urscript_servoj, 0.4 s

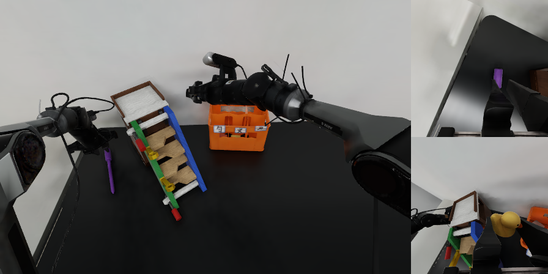R joints 32 126 -106 49 18 -22, 520 75 246, 59 67 -45, 44 -74 -51, 47. L joints 13 129 -89 5 37 -17, 482 414 55, 28 11 -96, 38 -93 1, 24. Camera 27 36 628, 65 3 -76, -1 -100 -4
servoj([0.5612, 2.2011, -1.8539, 0.8489, 0.3115, -0.3826]) # right
rq_move(136) # right
servoj([0.2242, 2.2485, -1.5514, 0.0800, 0.6384, -0.2964]) # left
rq_move(193) # left

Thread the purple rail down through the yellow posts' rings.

servoj([0.6750, 2.2557, -1.9723, 0.7838, 0.2257, -0.6364]) # right
rq_move(147) # right
servoj([0.2143, 2.2328, -1.5515, 0.0826, 0.6317, -0.2923]) # left
